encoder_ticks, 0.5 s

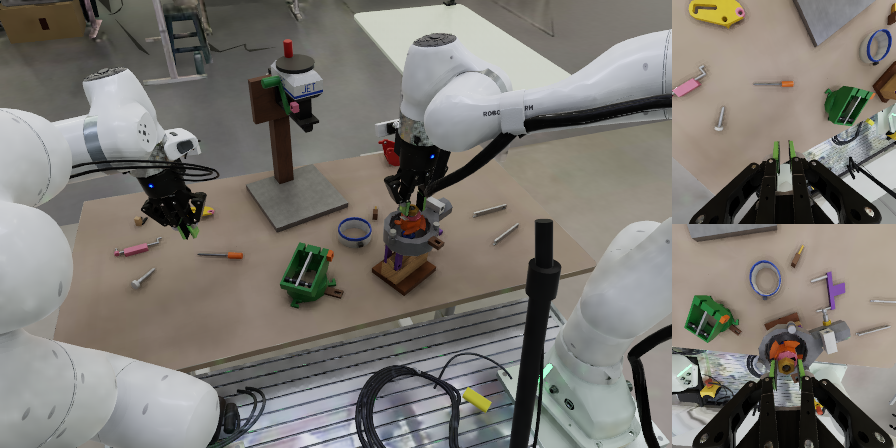R joints 32 -26 8 -139 3 113 31, 301 -136 197, 0 0 -100, 16 -99 0, 35. L joints -32 -28 22 -143 -1 116 9, 387 314 167, -8 -19 -98, -34 -92 21, 18. Camera -397 231 834, 72 -21 -66, -28 -96 0
2411,1754,2138,470,2083,3329,2397,35,1679,1732,2301,421,2036,3370,2147,18

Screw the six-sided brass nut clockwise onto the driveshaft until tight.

2485,1759,2075,471,2055,3336,1972,35,1679,1732,2301,421,2036,3370,2147,18
